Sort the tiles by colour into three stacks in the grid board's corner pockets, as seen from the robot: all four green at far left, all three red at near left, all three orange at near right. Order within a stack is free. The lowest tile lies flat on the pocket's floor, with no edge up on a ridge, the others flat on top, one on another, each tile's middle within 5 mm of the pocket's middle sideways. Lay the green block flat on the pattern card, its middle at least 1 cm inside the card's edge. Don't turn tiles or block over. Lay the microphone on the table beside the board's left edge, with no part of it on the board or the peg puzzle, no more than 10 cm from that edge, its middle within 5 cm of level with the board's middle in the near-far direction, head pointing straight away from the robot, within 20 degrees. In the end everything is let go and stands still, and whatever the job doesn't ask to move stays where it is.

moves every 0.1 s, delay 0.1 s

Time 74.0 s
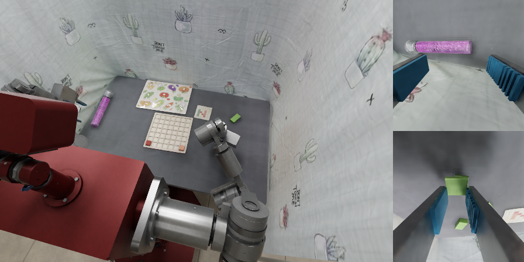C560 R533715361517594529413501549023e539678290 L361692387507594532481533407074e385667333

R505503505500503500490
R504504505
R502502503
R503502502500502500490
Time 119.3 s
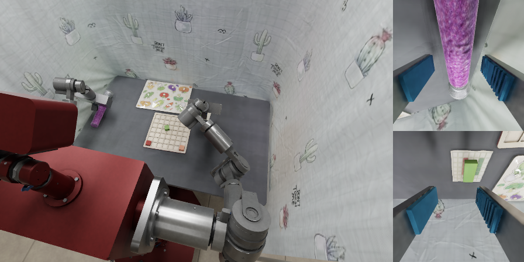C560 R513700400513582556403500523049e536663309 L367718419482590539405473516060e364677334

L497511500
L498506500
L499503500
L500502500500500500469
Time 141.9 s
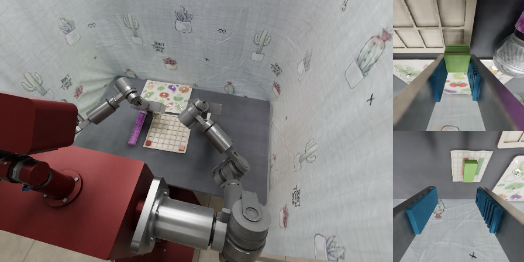C560 R513700400513582556403500523049e536663309 L444718410509589545402500519023e380659348

L501502500
L501502500e500496503
Le499496504
L500501499
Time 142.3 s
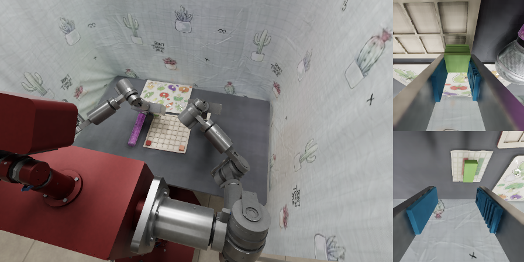C560 R513700400513582556403500523049e536663309 L444720409509589545402500519023e380659348

hold
hold
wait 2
L500501501500499500490
L500501502500498500490
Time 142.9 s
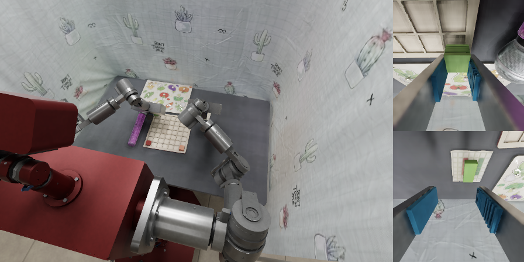C560 R513700400513582556403500523049e536663309 L444720409508589545402500518023e380659348

L500501501
L501502500
L501502500
L501502500
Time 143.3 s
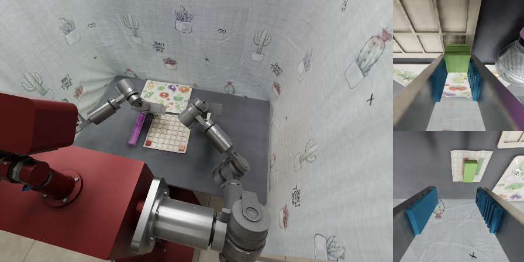C560 R513700400513582556403500523049e536663309 L444721409508589545401500517023e380659348

L500503499
L500503499
hold
L501502500
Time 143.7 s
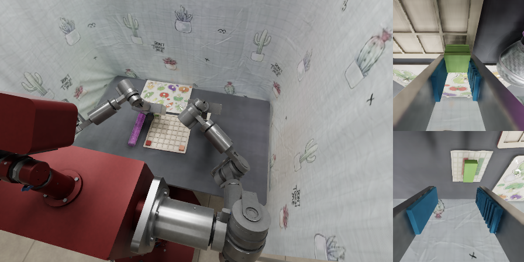C560 R513700400513582556403500523049e536663309 L445721409508589545401500517023e381659348

L501502499
L500502499
hold
hold
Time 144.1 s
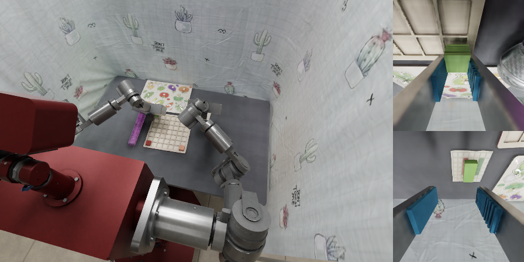C560 R513700400513582556403500523049e536663309 L445722409508589545401500517023e381659347

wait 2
L501501500
L501502499
L501502499
L501502499
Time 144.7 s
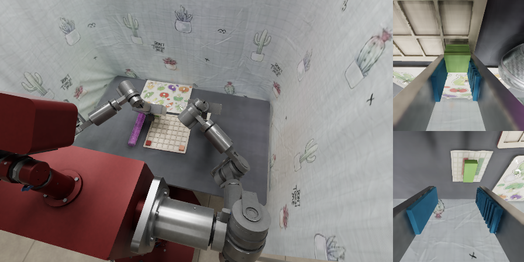C560 R513700400513582556403500523049e536663309 L445722409508589545401500517023e381659347

L501502499
L501502500
L501502500
L500502500
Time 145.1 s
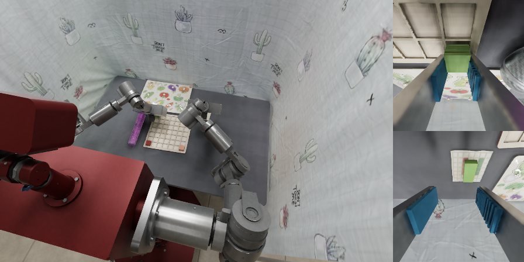C560 R513700400513582556403500523049e536663309 L445723409508589545401500517023e381659347

L500502500
L500501499
L499500498
L498501498
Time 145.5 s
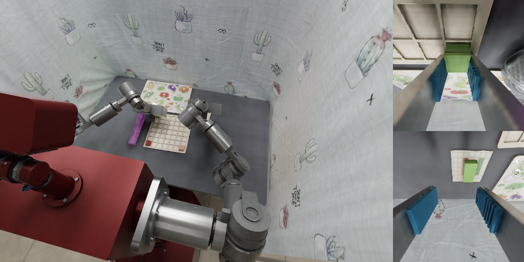C560 R513700400513582556403500523049e536663309 L446724408508589545401500517023e381660347

L498501498
hold
hold
hold
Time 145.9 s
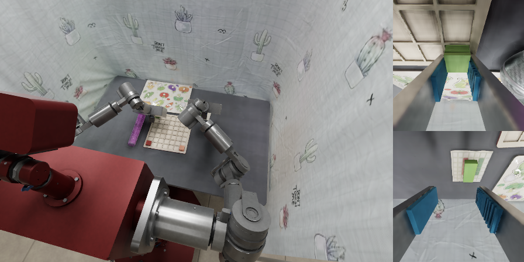C560 R513700400513582556403500523049e536663309 L445724408508589545402501517023e381660347

hold
L500500500500500500516
L500500500500500500516
L500500500500500500505
hold
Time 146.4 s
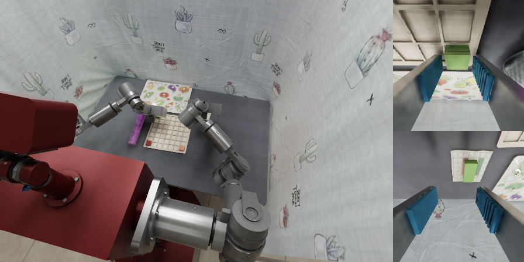C560 R513700400513582556403500523049e536663309 L445724408508589545402501517038e381660347

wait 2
L502495500
L503491499
L502485499
L501480500
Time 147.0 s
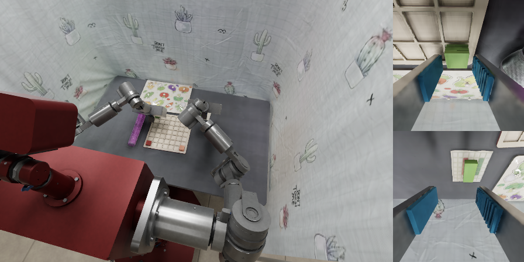C560 R513700400513582556403500523049e536663309 L445722407508589545401500517038e381660347

L500488501
L500497500
hold
hold
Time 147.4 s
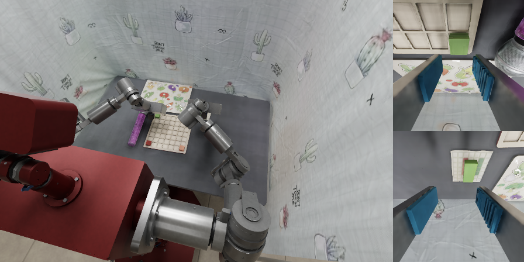C560 R513700400513582556403500523049e536663309 L446717408508589546402500517038e381658348

hold
L500491500
L500482500
L499470493
L498461486
L499477491
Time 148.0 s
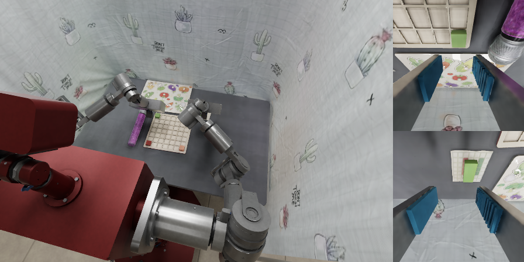C560 R513700400513582556403500523049e536663309 L445708405508589545402500517038e381656350

L499495498
hold
hold
hold
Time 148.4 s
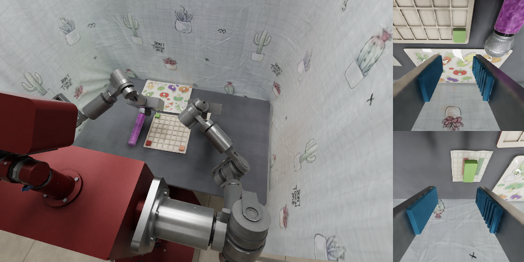C560 R513700400513582556403500523049e536663309 L445703404508589545402500517038e381654351

hold
hold
hold
hold
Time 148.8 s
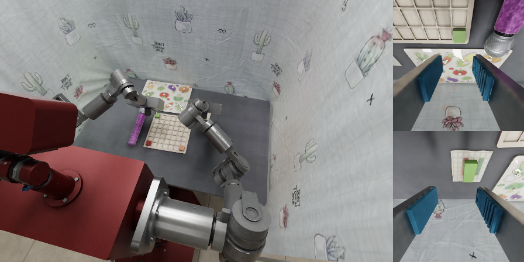C560 R513700400513582556403500523049e536663309 L445703404508589545402500517038e381654351

hold
hold
hold
hold
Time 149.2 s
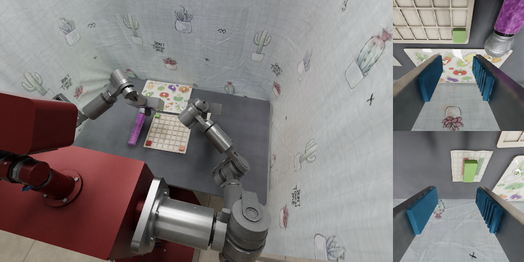C560 R513700400513582556403500523049e536663309 L445703404508589545402500517038e381654351

hold
hold
hold
hold
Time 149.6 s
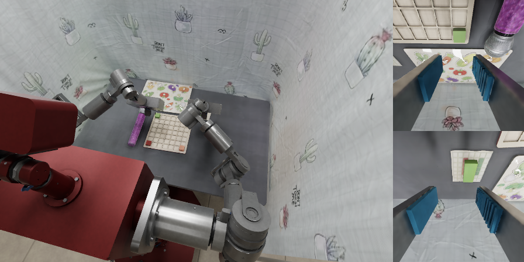C560 R513700400513582556403500523049e536663309 L445703404508589545402500517038e381654351

done
